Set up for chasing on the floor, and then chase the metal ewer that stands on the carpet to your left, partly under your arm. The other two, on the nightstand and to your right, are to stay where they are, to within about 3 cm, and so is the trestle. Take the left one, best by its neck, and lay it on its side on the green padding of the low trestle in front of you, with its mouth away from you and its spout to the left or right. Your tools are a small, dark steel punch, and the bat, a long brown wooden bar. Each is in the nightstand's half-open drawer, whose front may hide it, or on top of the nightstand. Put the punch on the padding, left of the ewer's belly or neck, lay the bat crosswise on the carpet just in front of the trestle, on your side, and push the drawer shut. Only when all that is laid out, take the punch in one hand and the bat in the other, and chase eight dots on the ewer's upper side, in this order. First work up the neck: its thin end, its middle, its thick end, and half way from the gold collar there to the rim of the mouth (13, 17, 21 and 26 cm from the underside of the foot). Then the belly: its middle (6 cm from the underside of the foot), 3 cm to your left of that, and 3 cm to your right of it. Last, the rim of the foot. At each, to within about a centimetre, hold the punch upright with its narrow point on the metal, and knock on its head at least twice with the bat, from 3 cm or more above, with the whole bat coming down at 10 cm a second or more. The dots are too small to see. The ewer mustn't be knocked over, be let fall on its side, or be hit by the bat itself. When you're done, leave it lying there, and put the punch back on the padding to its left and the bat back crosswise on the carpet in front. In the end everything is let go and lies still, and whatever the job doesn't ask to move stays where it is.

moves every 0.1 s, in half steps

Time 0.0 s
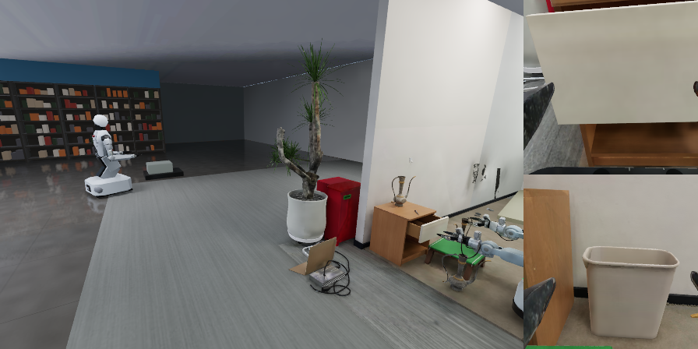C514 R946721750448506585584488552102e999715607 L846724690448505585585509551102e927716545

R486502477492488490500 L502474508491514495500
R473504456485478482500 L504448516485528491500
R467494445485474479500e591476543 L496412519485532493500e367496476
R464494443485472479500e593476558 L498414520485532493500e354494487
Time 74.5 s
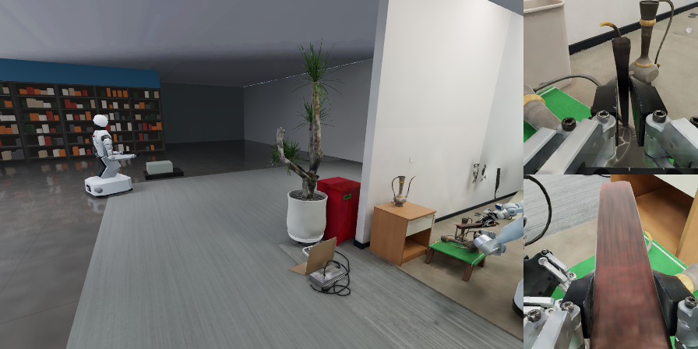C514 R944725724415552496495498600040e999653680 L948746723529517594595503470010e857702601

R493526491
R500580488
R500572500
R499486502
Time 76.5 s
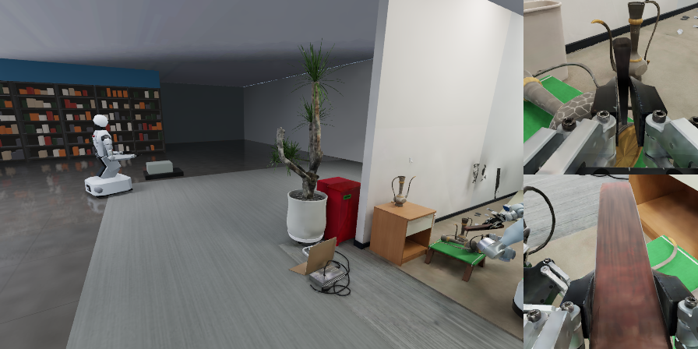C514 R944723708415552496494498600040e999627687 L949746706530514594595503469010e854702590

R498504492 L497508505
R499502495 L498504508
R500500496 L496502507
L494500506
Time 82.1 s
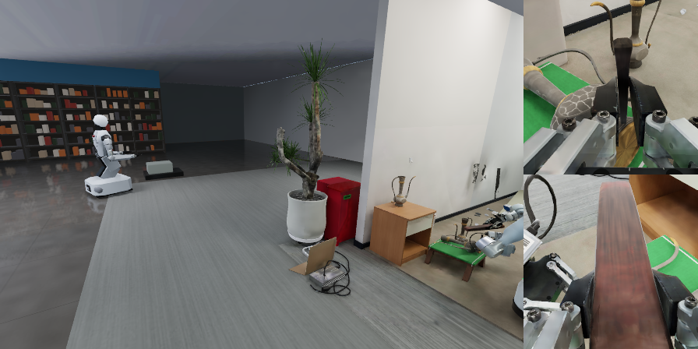C514 R944723707415552496494498600040e999652669 L949746707530526592595502469010e852700590

hold
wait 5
R499528502
R500558504
R506580506
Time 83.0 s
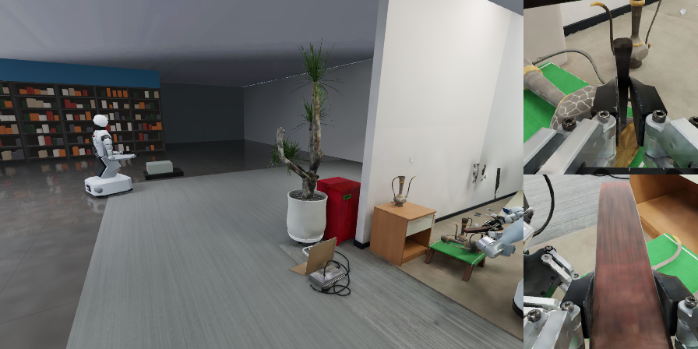C514 R943729707415552496494498600040e999649674 L949746707530526592595502469010e853700590

R507580504
R500488504
R495416504
R496414500e519506453
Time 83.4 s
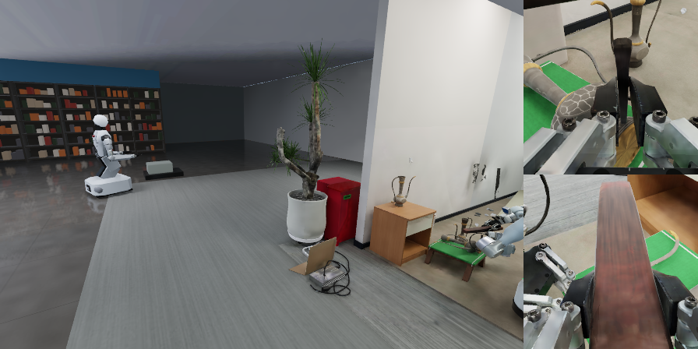C514 R944726707415553496494498600040e999647676 L949746707529526592595502469010e853700590

R503488495e511526469
R502540508
R505576503
R505580503
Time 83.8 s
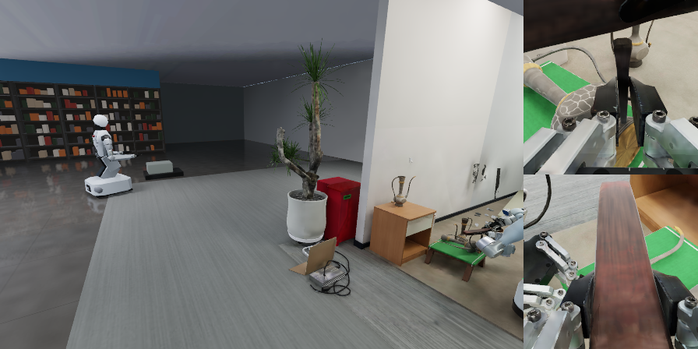C514 R944733707415552496494498600040e999651674 L949746707530526592595502469010e853700590

R500488504
R495412504
R496414500
R502486501
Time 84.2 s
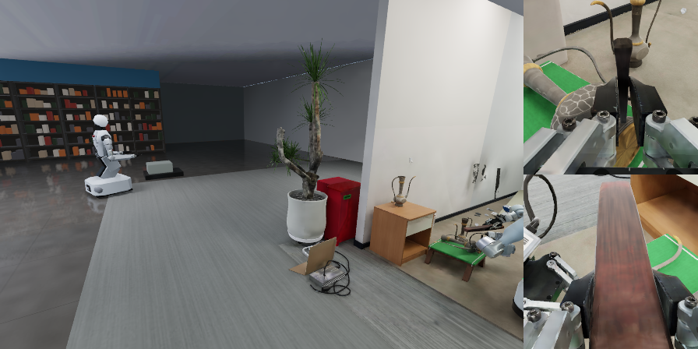C514 R943724707415552496494498600040e999653670 L949746707530526592595502469010e853700590

R503546507
R507578500
R505578503
R501488505
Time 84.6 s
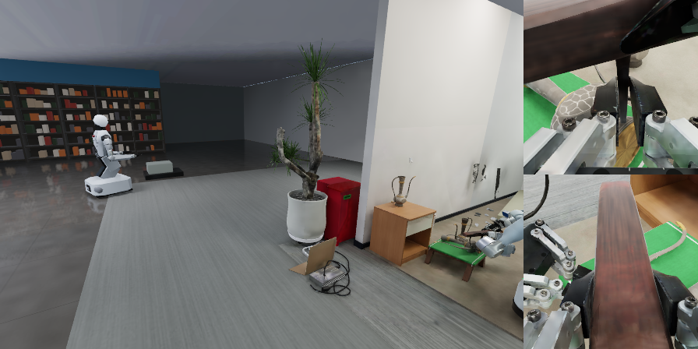C514 R944734707415552496495499600040e999656672 L949746707530526592595502469010e853700590

R497414505
R494414499
R500462493e515524460
R501490503e505518480
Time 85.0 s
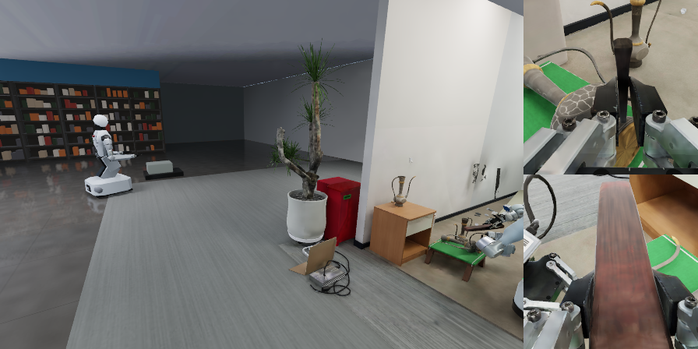C514 R944723707415552496494499600040e999651670 L949746707530526592595502469010e853700590

hold
hold
hold
R539490524 L500488500
R577478546 L500474500
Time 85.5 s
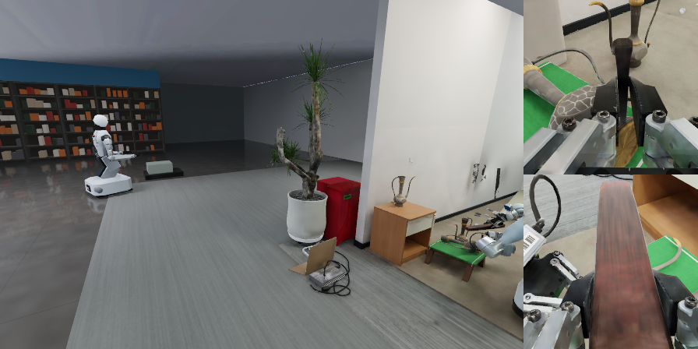C514 R948721708415552494492499600040e999653665 L949746706530527592595502468010e852699590

R598484573 L467466485488492497491
R596492577 L437462474474484496491
R592514576 L442468484471482494491
R587530580 L463474499472484492491
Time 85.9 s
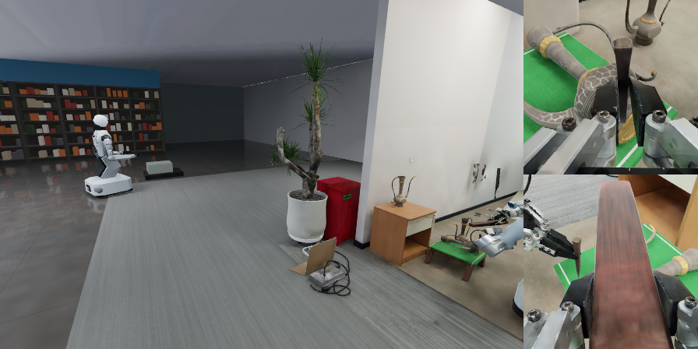C514 R966721721415552495493498600040e999657657 L940743702522544587597494478010e848696586

R577546565499500497490 L467486504471484494491e506508501
R567552552498498499490e492496533 L465486507471482494491e511512504
R546562505498488499490e491496534 L468488506472482492491
R529568468500480500490 L467490508474482493491
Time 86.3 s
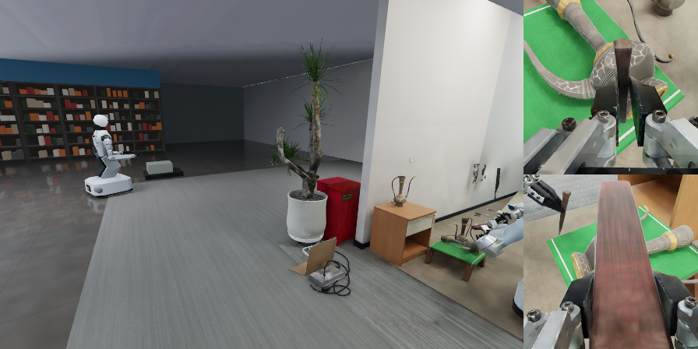C514 R976731726415551490486497599040e999655663 L934744700515563576599486492010e850698589

R512572433499472497490 L464492509471482494491
R506576420498470496490 L464490509470482496491
R501574412498470499490 L461488511472482497491
R501574412498470499490e487546506 L461492511473482495491e491478558
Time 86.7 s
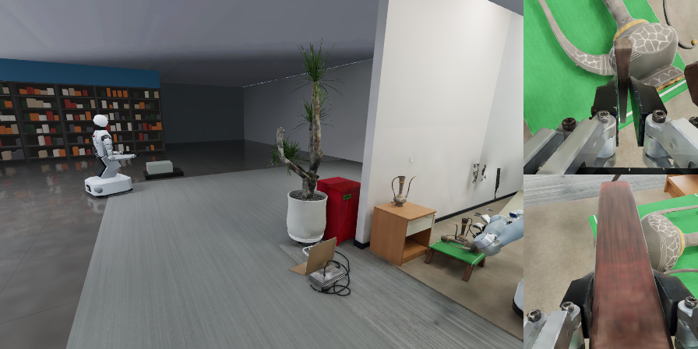C514 R977745709420552471465498594040e999655671 L929745699511580559598481508010e852699596

R498572410498470499490 L458498512471482494491e482464564
R493568414500470500490 L455500513471482499491
R487568425499474502490 L456514511469482498491
R479574434499480502490 L458526512470482496491e487462553
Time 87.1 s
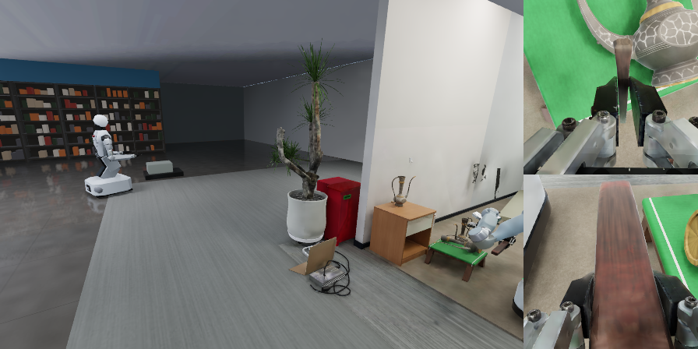C514 R975760691428552455446498584040e999671668 L923747699509591540595480523010e851694607

R464582451500488500490 L453536512470480496491e482454552
R451586461 L452540511469482498491
R444588469 L454546507466482498491
R443592470 L454546507467482497491e499466548
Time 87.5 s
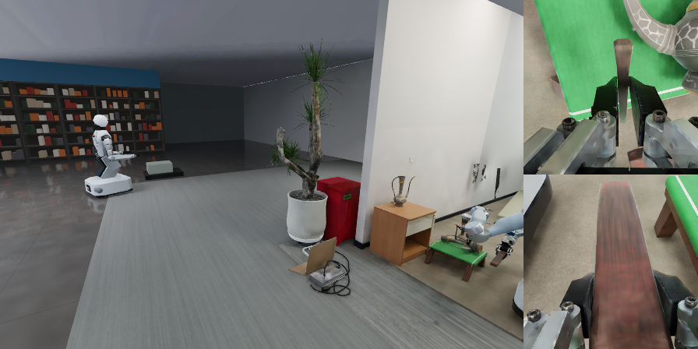C514 R966778683430553452442498582040e999688664 L916756698510598518591484538010e850688616

R444592473 L454544510469480498491e495458551
R442592472 L448544509468480499491
R445594474 L455548505467482497491
R448598474 L455550505467482497491e516474551
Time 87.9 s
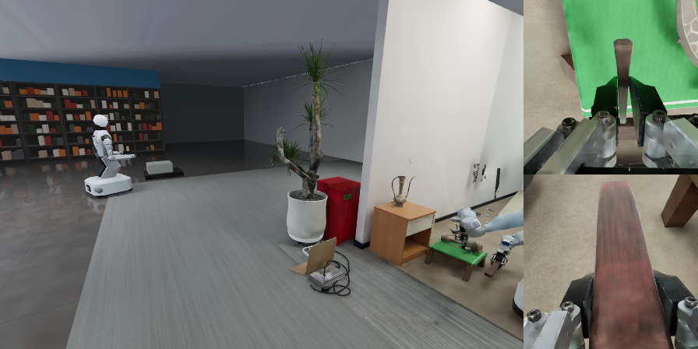C514 R954796677430552452442497582040e999702661 L910766698514599495585491552010e852684625

R464590486 L465554504473484498491e517474550
R478582494 L470558508480488502491
R492566502 L483554501486492501491
R495554501 L492548502488494500491
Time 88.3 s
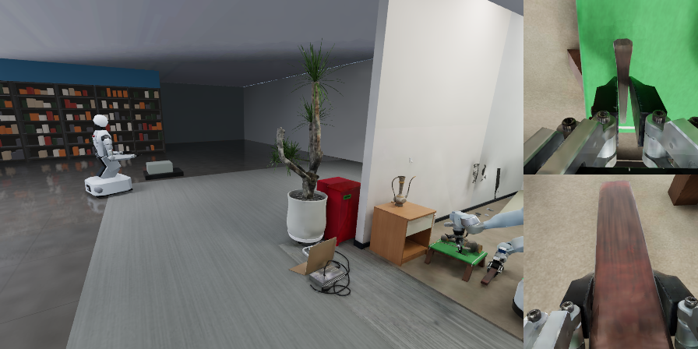C514 R950811675429552452443498582040e999710660 L906776699515597483582497558010e856682632

R499536502e466520498 L493532500493494500491
R499524502 L496522500496496500491e508494514
R499512502 L496510500e501490510
R502508501 L493502503
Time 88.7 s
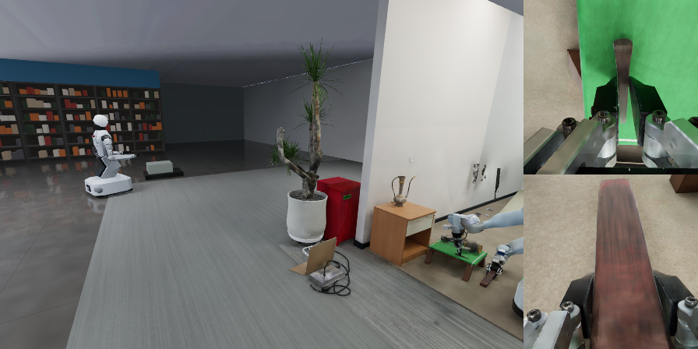C514 R949814675429552452443498582040e999713660 L906780698516597481580499559010e858682634

R502504501 L497496505
L498496503
L498496503
L498498503
L498498503
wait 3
R502498501 L500500500500500500521
R502496501 L500500500500500500521
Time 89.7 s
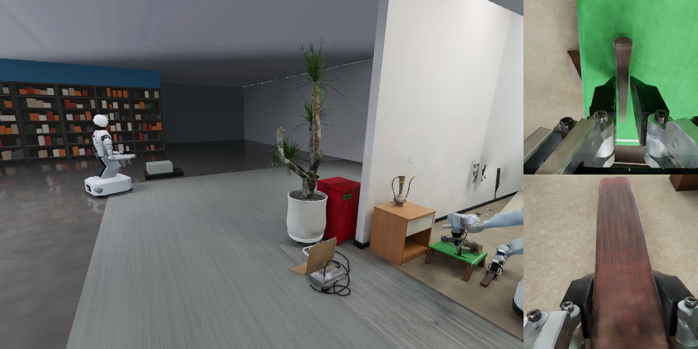C514 R949815675430553452443498582040e999713660 L906780699516597481580499560018e857681634

R500496500500500500526 L498476499502500501518
R499496497499498502526 L496450500502500501506
R499496497499498502524 L484424500509500508500
R499498497500500500509 L474412496516500512500
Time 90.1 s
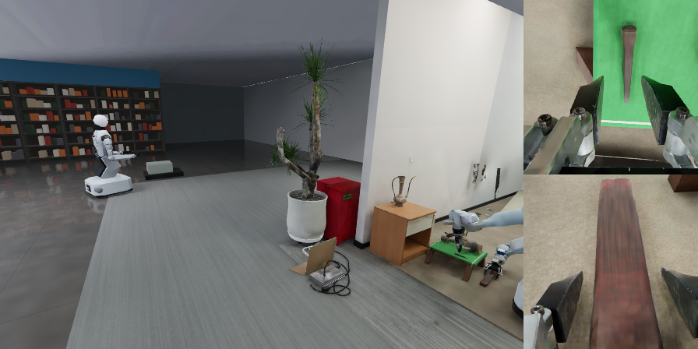C514 R949814676430552452443498582064e999712661 L903770699512598484580500560030e853678632

R504482498 L479420492515502509500
R509466501 L483432494514502508500
R520448510 L491464495509502505500e476464493
R524436510 L499486497e488470504
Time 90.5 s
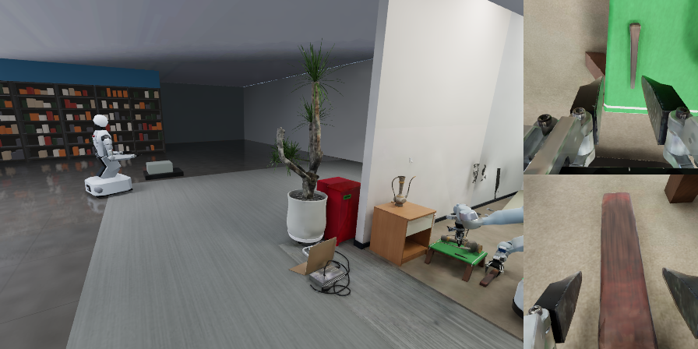C514 R952807677430553452443499582065e999709660 L900759698508599492580499560030e846671628

R532428512 L498500496
R534422513 L497502498
R532432512
R524446510
